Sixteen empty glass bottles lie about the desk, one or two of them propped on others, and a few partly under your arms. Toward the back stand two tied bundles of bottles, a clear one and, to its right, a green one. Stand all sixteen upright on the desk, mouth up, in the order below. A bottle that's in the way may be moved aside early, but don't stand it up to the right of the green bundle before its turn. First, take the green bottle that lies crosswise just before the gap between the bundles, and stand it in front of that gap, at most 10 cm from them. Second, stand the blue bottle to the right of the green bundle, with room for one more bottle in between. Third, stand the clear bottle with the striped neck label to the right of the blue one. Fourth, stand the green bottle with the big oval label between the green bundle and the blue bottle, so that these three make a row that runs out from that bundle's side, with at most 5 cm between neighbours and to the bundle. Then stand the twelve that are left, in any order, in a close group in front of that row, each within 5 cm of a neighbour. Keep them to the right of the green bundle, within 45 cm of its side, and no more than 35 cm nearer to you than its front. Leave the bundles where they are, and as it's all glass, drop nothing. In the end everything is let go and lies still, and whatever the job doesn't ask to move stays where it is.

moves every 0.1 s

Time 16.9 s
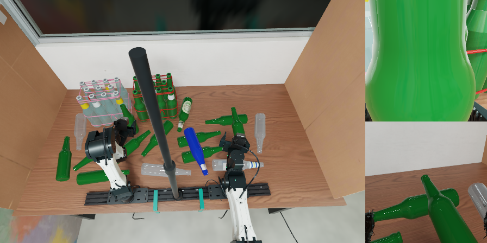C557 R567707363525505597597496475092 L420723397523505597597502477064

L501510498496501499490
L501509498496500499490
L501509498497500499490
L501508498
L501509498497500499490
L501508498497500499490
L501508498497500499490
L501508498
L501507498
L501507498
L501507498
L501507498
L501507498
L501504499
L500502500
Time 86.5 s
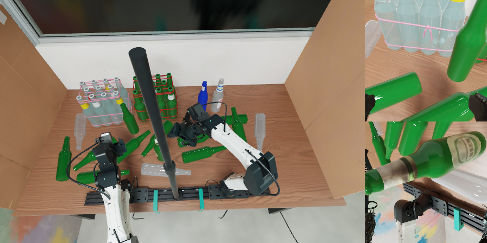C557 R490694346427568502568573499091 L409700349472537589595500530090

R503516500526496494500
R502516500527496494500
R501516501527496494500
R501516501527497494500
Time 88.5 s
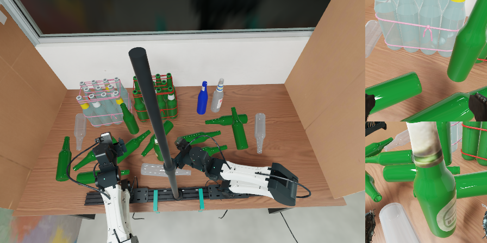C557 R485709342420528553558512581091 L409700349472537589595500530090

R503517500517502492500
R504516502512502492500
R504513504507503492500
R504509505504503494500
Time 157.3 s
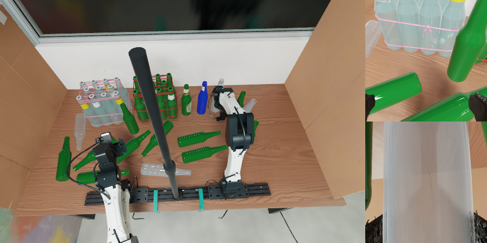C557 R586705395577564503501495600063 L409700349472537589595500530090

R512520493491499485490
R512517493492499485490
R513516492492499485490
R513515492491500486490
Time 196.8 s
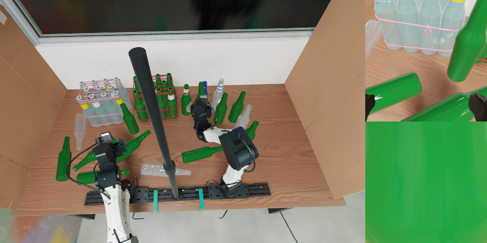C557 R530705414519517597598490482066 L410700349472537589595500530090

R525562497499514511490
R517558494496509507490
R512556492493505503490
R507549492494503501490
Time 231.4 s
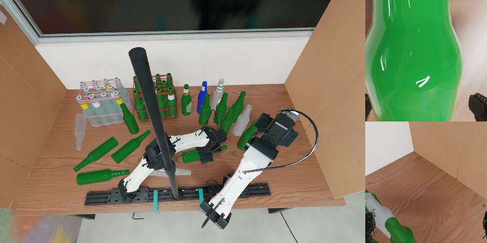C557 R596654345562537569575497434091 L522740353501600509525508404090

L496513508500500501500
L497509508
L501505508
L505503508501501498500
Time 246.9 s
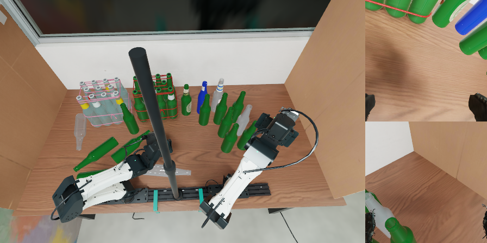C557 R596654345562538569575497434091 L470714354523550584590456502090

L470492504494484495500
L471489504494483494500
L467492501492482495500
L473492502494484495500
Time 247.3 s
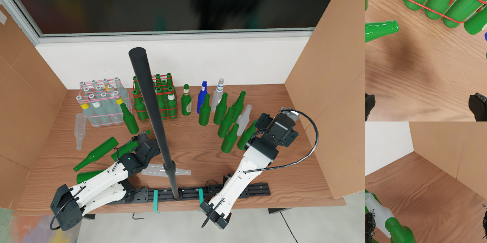C557 R596654345562538569575497434091 L458714352508558581588457522090

L474491501494484494500
L469493498492482495500
L475493499494485495500
L475493499495484494500
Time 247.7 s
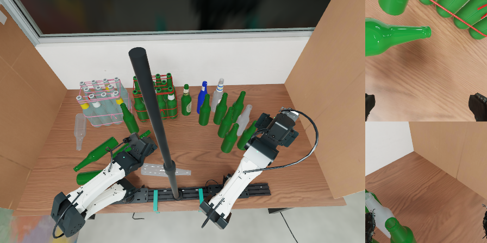C557 R596654345562538569575497434091 L449714350495565576582459540090

L469495496492483495500
L476494497494486496500
L477493497494485496500
L472495494492483497500
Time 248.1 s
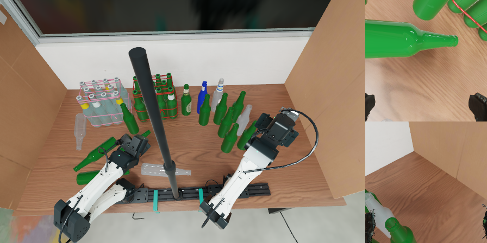C557 R596654345562538569575497434091 L441714348485571569574462555090

L465498492490479498500
L465499492489479498500
L466499491488479498500
L467500490488480498500
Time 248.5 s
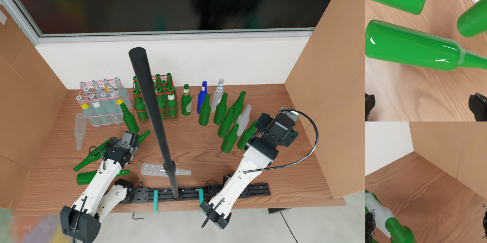C557 R596654345562538569575497434091 L428715343470579553558471576090

L467498489489479498500
L466497488489479499500
L465496487489479499500
L464496487490479499500
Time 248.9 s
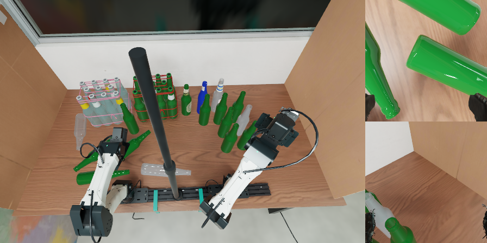C557 R596654345562538569575497434091 L415715338458586531533483593090

L464496486490480499500
L464495485489481499500
L477496491492488500500
L480497491492490500500
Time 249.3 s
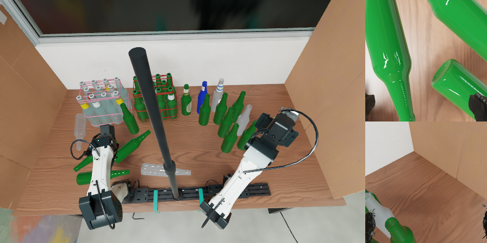C557 R596654345562538569575497434091 L406715333455589512513493599090

L479498489492489500500
L476498489492488500500
L483497493494492501500
L485496494494494501500
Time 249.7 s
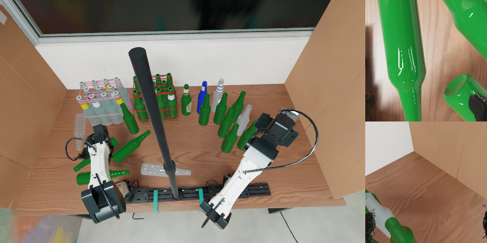C557 R596654345562538569575497434091 L401716330456590500501500600090

L485496494495494501500
L484496494495494501500
L486496494495494501500
L487496495495495501500
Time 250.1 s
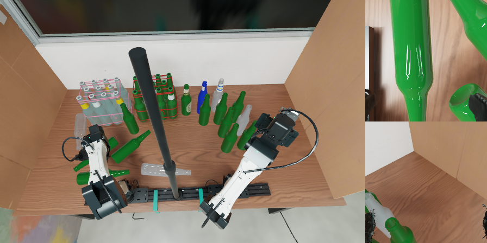C557 R596654345562538569575497434091 L398716328456590495495503600090

L487496495495495501500
L487496495495495501500
L487496496495496501500
L490496497496497501500
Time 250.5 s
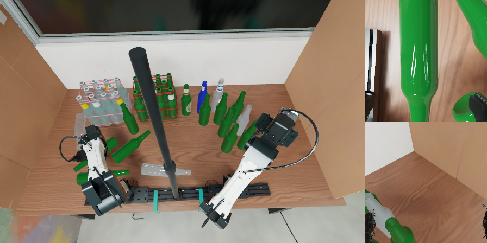C557 R596654345562538569575497434091 L396716327457590489490507599090

L492496498497498501500
L494495499
L494495500
L494495500
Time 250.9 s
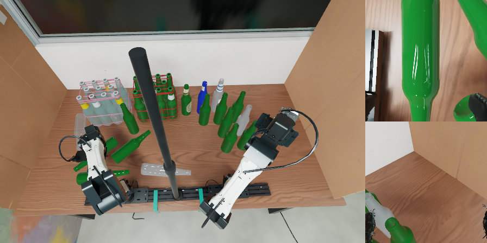C557 R596654345562538569575497434091 L395716326457590488489508599090

L494496500
L496497500
L498498500
hold
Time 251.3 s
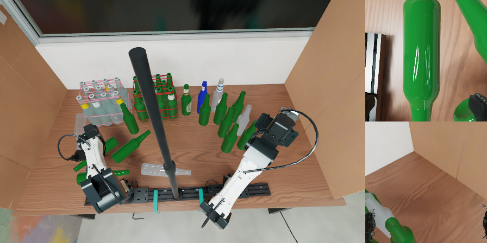C557 R596654345562538569575497434091 L394715327457589487489509599090

hold
hold
hold
L505514497500501500500
L511528494500502500500
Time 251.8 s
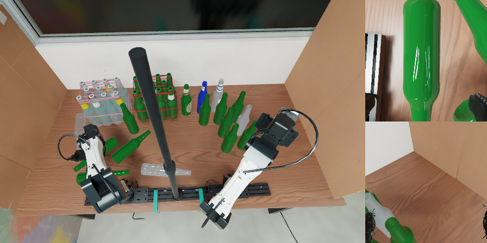C557 R596654345562538569575497434091 L394716326456589486489510599090

L513532491
L512536490499501499500
L509539493500500499500
L508531493
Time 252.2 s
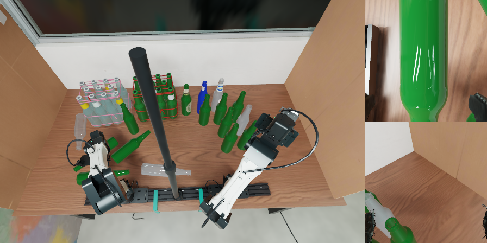C557 R596654345562538569575497434091 L396727324456589486490511599090

L505531490497499498500
L502533490497499498500
L502536486496498497500
L500531486496499497500
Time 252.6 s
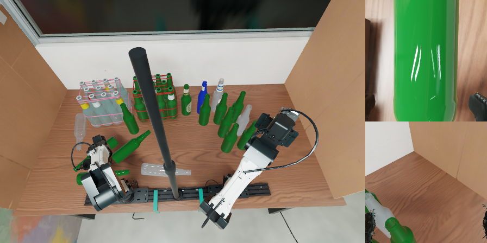C557 R596654345562538569575497434091 L396736323457589484488511599090

L499526488497500498500
L500523490497501498500
L502520490497501498500
L503516491498501498500
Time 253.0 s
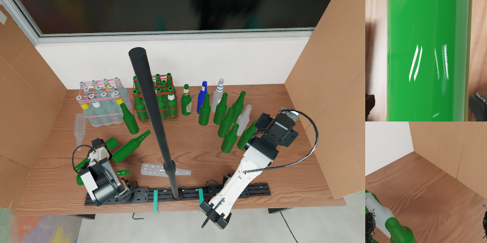C557 R596654345562538569575497434091 L394741322458589484488512598090

L501512494
L499509497500501499500
L499508499501501500500
L498507500502501500500
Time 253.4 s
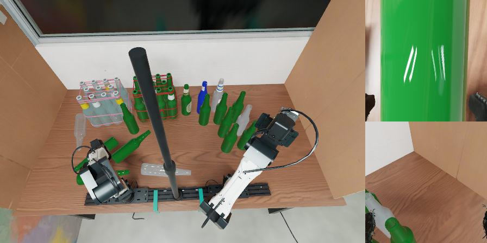C557 R596654345562538569575497434091 L392742322456589485488510599090

L499508499
L502508497
L505508496
L505507496
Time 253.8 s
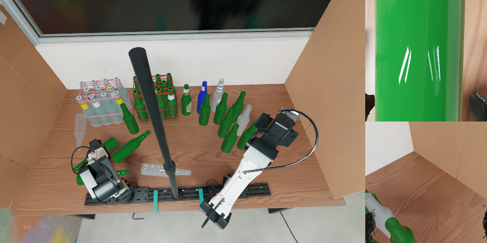C557 R596654345562538569575497434091 L391742323456589486488510599090

L505507496
L505507496
L505507496
L505505497
L503503498
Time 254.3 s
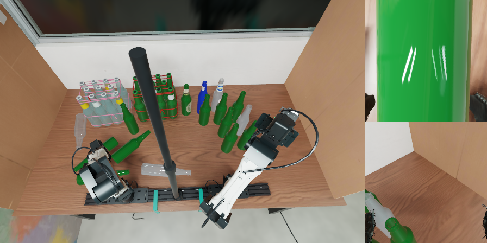C557 R596654345562538569575497434091 L392743322457589485488511599090

L502502500
L502501500
L501501500
hold
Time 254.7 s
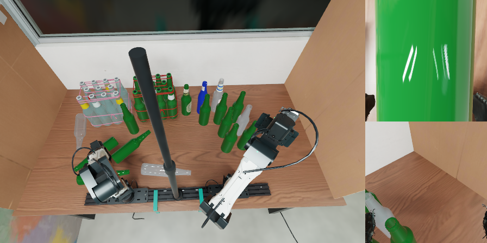C557 R596654345562538569575497434091 L392744322457589485488511599090

hold
hold
hold
L499500501501500501460
L499500500501500501460
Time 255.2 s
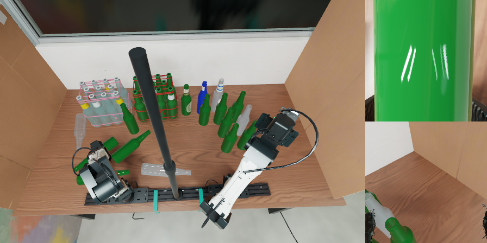C557 R596654345562538569575497434091 L392744322457589486488510599068

L500500500500500501460
L500499499500500501460
L500499499500500501460
L500499499500500500460
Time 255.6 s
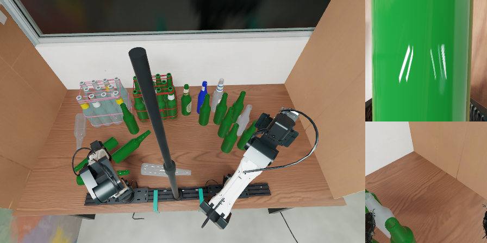C557 R596654345562538569575497434091 L392744322457589486488510599066

L499492505502501502490
L498485510503502503490
L498476514505502504490
L496468516506501505490
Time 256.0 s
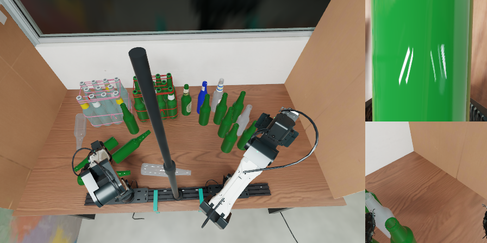C557 R596654345562538569575497434091 L394742321459590487490510599066

L497458519507500506490
L499451520507500506490
L502460516505499504490
L501471513504498503490
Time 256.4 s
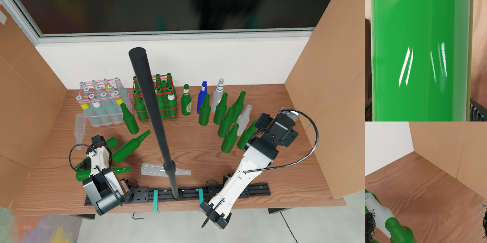C557 R596654345562538569575497434091 L397732323459590488492509599066

L502480510502498502490
L502483509502498501490
L501483510502499501490
L500484510502499501490
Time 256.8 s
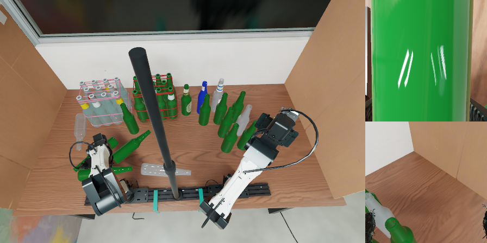C557 R596654345562538569575497434091 L400730323462591486492512599066

L501485510501499501490
L500486510
L498487510502499502490
L496488509502499503490
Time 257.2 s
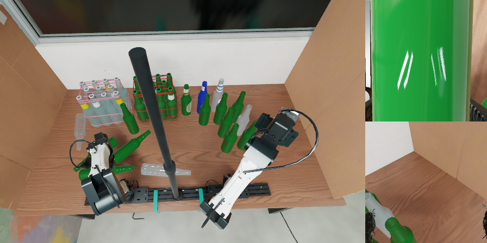C557 R596654345562538569575497434091 L402729323463592485492513599066

L495488509502499503490
L494489509502499503490
L494489510502500503490
L494489510502500503490
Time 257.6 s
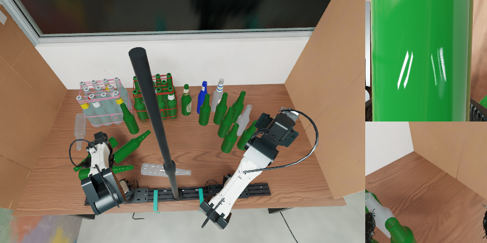C557 R596654345562538569575497434091 L402729323463592485491513599066

L495491507502500503490
L496495503
L497497500
L498498500
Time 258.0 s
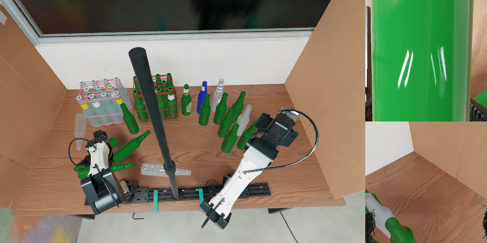C557 R596654345562538569575497434091 L401727325462592487491511599066

L498499500
hold
hold
hold
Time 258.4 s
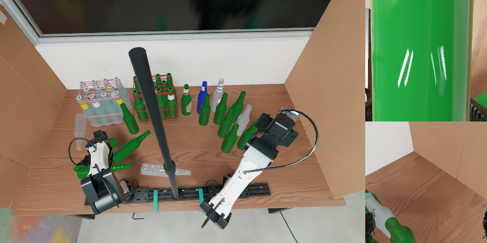C557 R596654345562538569575497434091 L400727325461591486491511599066

hold
L511495503500501497490
L522490506499502494490
L532486509499503490490
L538486512500502487490
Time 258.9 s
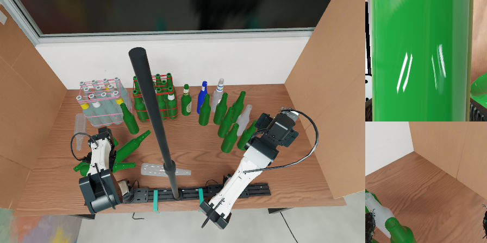C557 R596654345562538569575497434091 L405723326463592485496515599066

L542487511500501486490
L544488511500500485490
L546488509500499484490
L547489509499499484490
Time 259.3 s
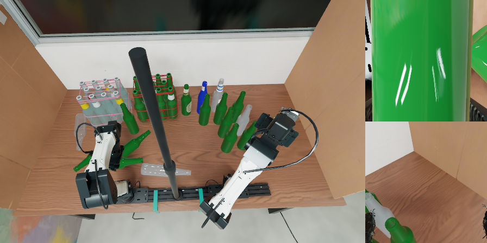C557 R596654345562538569575497434091 L418716330475596485505517598066

L548489508498499483490
L549490508497499483490
L550490507497499482490
L551491507496500482490
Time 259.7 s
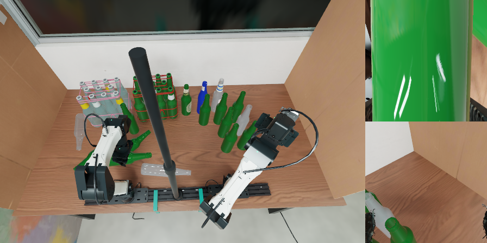C557 R596654345562538569575497434091 L431711334486598485511517598066

L552491506495500481490
L553492506495500481490
L553492505494500481490
L553492504493500480490
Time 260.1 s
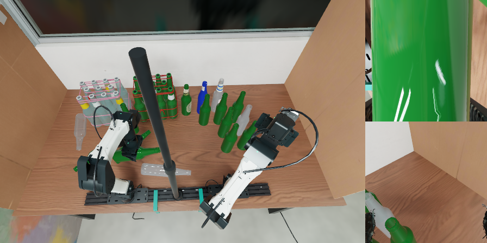C557 R596654345562538569575497434091 L444708339497599483518517597066

L554492503493500480490
L554491503493500480490
L555491502492501480490
L555491503492501479490
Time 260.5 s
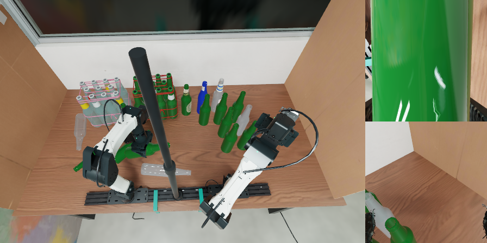C557 R596654345562538569575497434091 L457706343509598480525517595066

L556492502492501479490
L556491503492501479490
L557491503492501478490
L557491503492501478490
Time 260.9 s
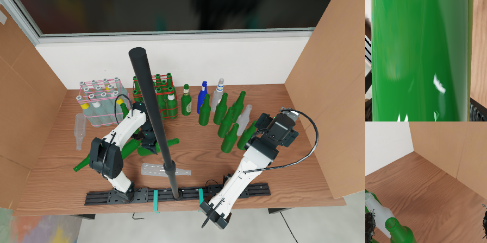C557 R596654345562538569575497434091 L469705346519595477532517593066

L557490501491501478490
L557489501491501478490
L558489501490501477490
L557488500490501477490
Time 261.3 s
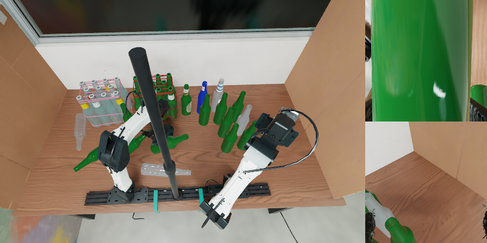C557 R596654345562538569575497434091 L484704350532591473539514591066

L557487499489502477490
L557486499489502477490
L557486499489502476490
L557485498489502476490
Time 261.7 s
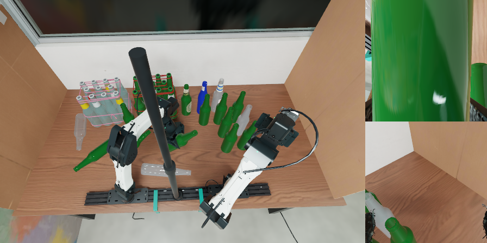C557 R596654345562538569575497434091 L498704353543585468544511589066

L556484497488502476490
L556483497487503476490
L556483497487503475490
L556483497487503475490
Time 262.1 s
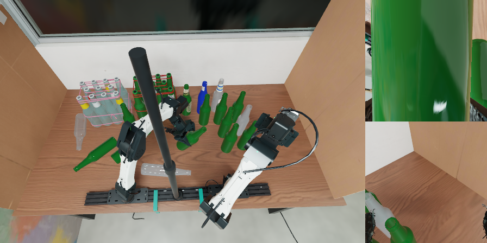C557 R596654345562538569575497434091 L512705357553577464549506587066

L554483495487504475490
L553482495486504475490
L552484495486505475490
L550486494485505476490
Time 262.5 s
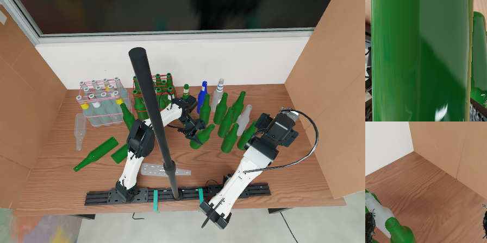C557 R596654345562538569575497434091 L527707360563567461553500585066

L535484491486505480490
L528487490486504482490
L525488492487504482490
L525490493488504482490
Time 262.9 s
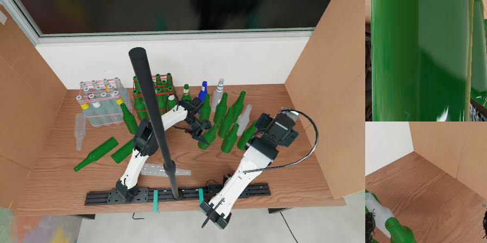C557 R596654345562538569575497434091 L535710361568560458555497584066

L520490490487504485490
L514490489488504487490
L510488489489504488490
L508488490490504488490
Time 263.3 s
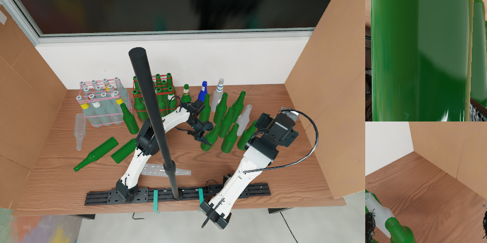C557 R596654345562538569575497434091 L537714361569557456555498583066

L507489490490503488490
L507490490490503488490
L505492488489504489490
L502495486488504491490
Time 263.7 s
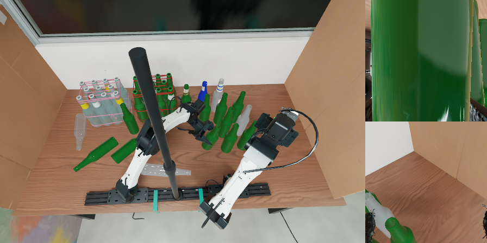C557 R596654345562538569575497434091 L539715363570556457555495583066

L502495486488504491490
L502492486488504491490
L502490486489504490490
L502489486489504490490
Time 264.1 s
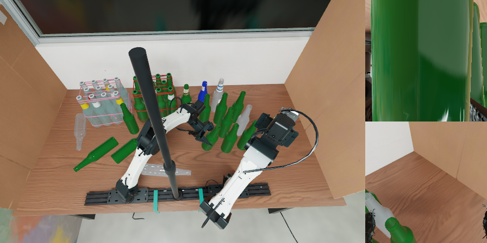C557 R596654345562538569575497434091 L539716363570557457555495583066

L502489486489504490490
L502488486489504490490
L502487487490503491490
L503486489491503491490
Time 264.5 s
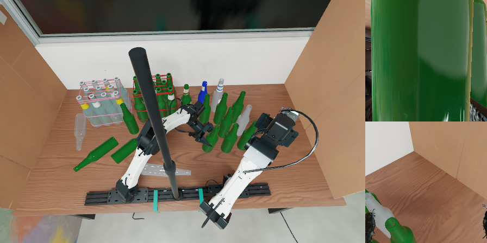C557 R596654345562538569575497434091 L538717361571553454556497583066

L502486491493503493490
L503486493494502494490
L502489495496502495490
L501492496497501497490
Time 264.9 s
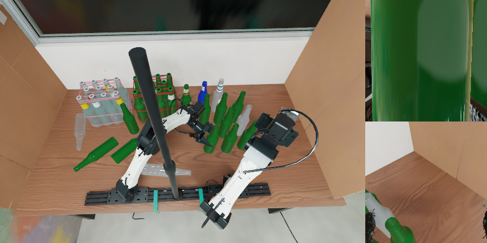C557 R596654345562538569575497434091 L539714360573547450557498582066

L501494498
L500497499
L500498500
hold
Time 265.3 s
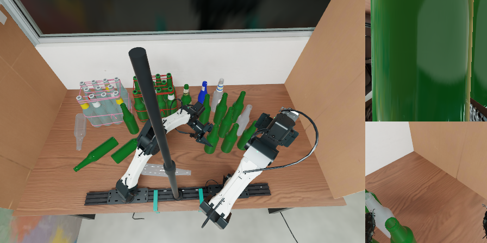C557 R596654345562538569575497434091 L539714360573546449557498582066

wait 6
L500504501
L500508501
L500511500
L500513500
L499515499
L499516500
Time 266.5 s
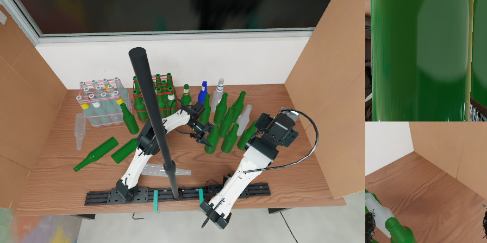C557 R596654345562538569575497434091 L539715360574545450557497582066

L499518500
L499519500
L498518499
L498517499
